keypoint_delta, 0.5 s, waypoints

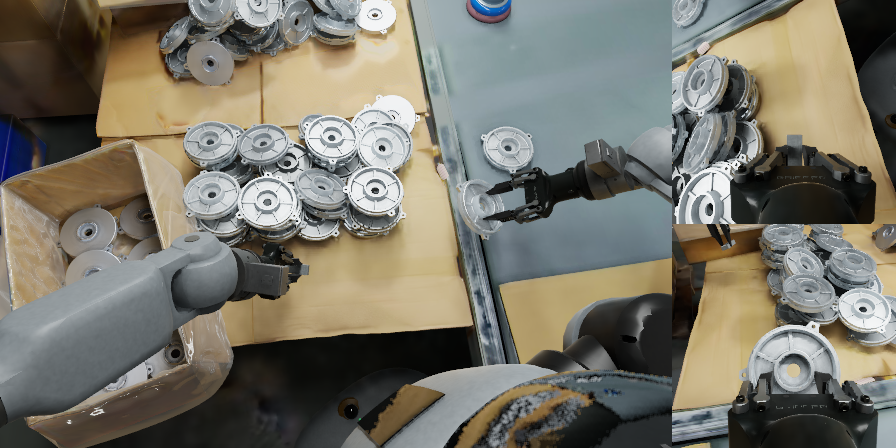R 295 839 388, -71 70 6, 7 -1 100, 48. L -68 844 261, 37 88 30, -10 36 -93, 19. Camera 983, 0 92 38, 100 0 0

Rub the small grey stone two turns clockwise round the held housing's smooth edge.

R539514524547535539541536452 L481535514476507485472527452
